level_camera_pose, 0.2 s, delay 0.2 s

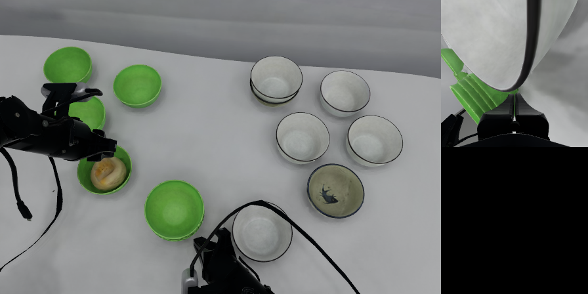R -35 709 109, -53 58 62, -6 71 -71, 0. L -220 615 269, 30 92 25, -95 26 17, 27. Camera 751, 0 91 41, 100 0 0
R491677277447558562494571429000 L445654317530592525405526517027

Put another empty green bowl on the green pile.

R491676276447557562494571430000 L434657325527594520404526509028
